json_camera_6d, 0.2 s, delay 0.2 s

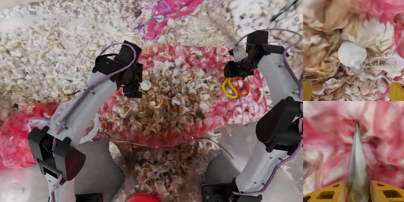R 365 -128 758, -3 8 100, 100 -7 3, 25. L -51 -76 682, 26 4 96, 3 -100 3, 76. Camera 789, 0 -34 -94
{"right": {"position": [0.365, -0.128, 0.758], "rotation": [-0.070, -0.994, 0.078, 0.997, -0.068, 0.031], "gripper": 0.025}, "left": {"position": [-0.051, -0.076, 0.682], "rotation": [-0.965, -0.019, 0.261, 0.029, -0.999, 0.034], "gripper": 0.076}}

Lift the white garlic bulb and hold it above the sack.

{"right": {"position": [0.365, -0.131, 0.753], "rotation": [-0.071, -0.995, 0.069, 0.997, -0.070, 0.023], "gripper": 0.037}, "left": {"position": [-0.040, -0.074, 0.736], "rotation": [-0.965, -0.019, 0.261, 0.029, -0.999, 0.034], "gripper": 0.075}}
